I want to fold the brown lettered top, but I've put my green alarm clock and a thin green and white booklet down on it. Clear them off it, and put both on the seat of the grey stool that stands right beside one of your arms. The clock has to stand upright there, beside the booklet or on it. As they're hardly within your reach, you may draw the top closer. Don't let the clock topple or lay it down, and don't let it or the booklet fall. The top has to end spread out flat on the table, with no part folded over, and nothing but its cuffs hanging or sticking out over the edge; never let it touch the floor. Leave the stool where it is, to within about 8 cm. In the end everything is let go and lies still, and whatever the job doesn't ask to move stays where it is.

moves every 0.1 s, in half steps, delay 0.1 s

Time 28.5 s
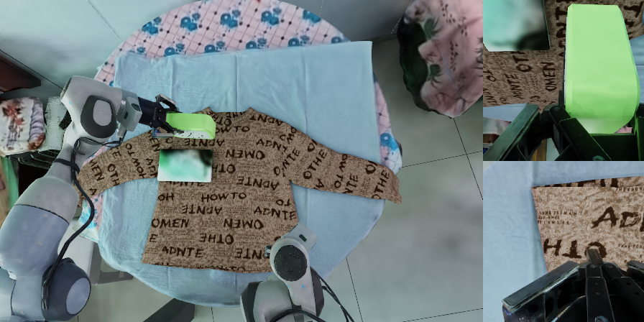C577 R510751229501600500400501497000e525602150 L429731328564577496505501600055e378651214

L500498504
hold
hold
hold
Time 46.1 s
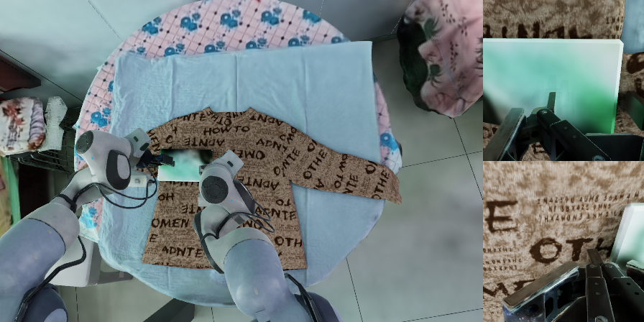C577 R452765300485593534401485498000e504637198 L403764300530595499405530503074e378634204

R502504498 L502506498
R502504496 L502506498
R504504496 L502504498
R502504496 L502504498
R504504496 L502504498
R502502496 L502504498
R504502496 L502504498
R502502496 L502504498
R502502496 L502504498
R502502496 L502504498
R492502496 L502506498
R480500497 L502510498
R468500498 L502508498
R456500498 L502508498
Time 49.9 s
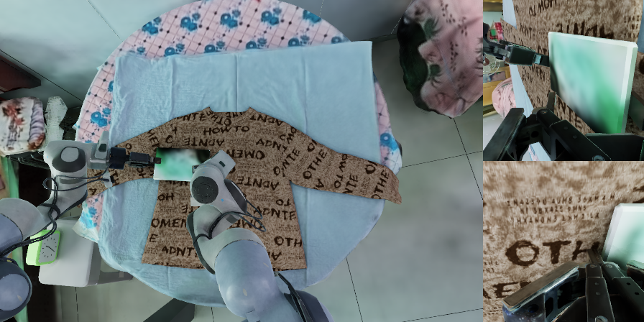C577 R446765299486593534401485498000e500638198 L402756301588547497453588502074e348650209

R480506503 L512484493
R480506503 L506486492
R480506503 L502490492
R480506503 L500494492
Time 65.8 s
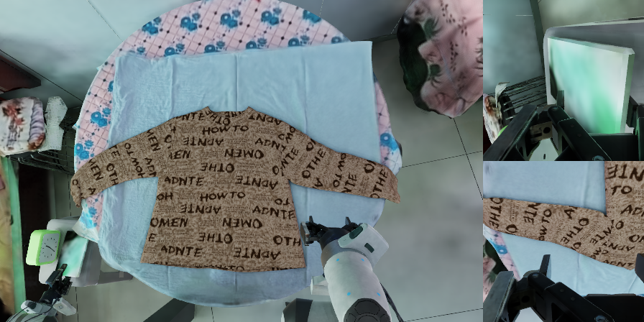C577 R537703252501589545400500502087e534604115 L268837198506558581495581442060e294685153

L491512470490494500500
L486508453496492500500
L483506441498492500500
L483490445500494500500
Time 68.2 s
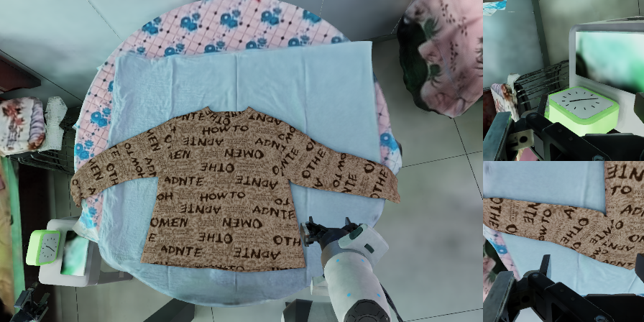C577 R537703252501589545400500502087e534604115 L266803184504562579497579438088e300651152

L498510496
L500506498
hold
hold
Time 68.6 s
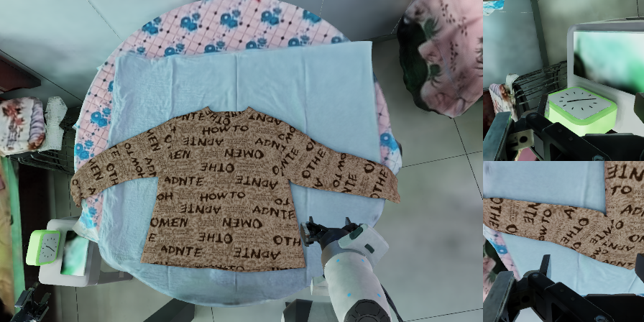C577 R537703252501589545400500502087e534604115 L266804184504562579497579438088e300652152

L498496500
L500496500
L500496500
L500496500
L500496500
L500496500
L500496500
L500496500
L500496500
L500496500
L500496500
L500496500
L500496500
L500496500
L500496500
L502496502
L502498502
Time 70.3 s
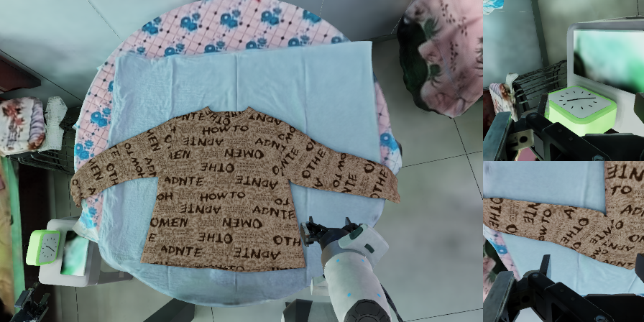C577 R537703252501589545400500502087e534604115 L266804183504561579497579439088e300652152

L504498502
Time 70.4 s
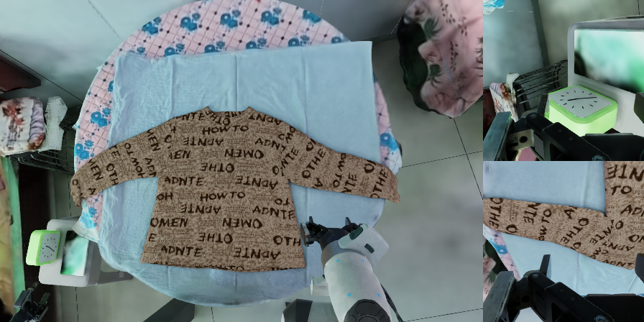C577 R537703252501589545400500502087e534604115 L266804184504561579497579439088e300652152

done
